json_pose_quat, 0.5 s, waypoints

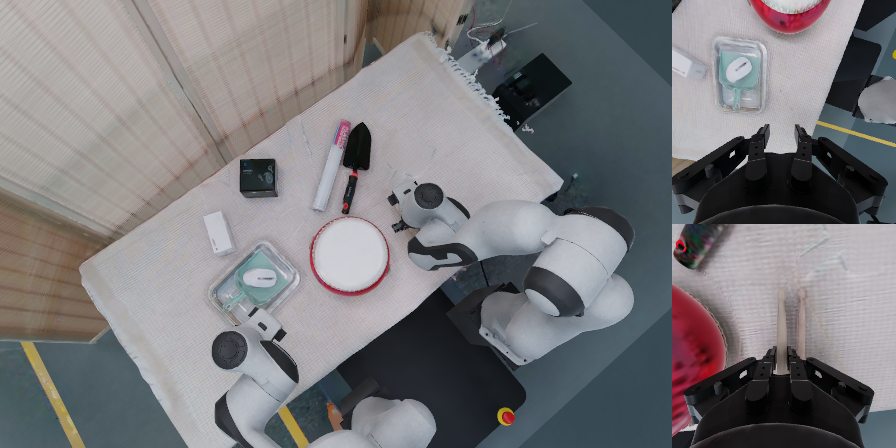R 393 -190 52, 1 0 -100, -13 -99 0, 15. L 363 356 255, -2 0 -100, -97 -23 2, 40. Camera 284 174 1484, 17 -13 -98, -61 -79 0
{"right": {"position": [0.393, -0.190, 0.052], "rotation": [0.000, 0.998, -0.066, 0.004], "gripper": 0.015}, "left": {"position": [0.363, 0.356, 0.255], "rotation": [0.005, 0.783, -0.621, -0.010], "gripper": 0.040}}

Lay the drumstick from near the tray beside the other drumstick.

{"right": {"position": [0.403, -0.189, 0.035], "rotation": [0.001, 0.999, -0.052, -0.001], "gripper": 0.000}, "left": {"position": [0.362, 0.355, 0.256], "rotation": [0.005, 0.784, -0.620, 0.004]}}
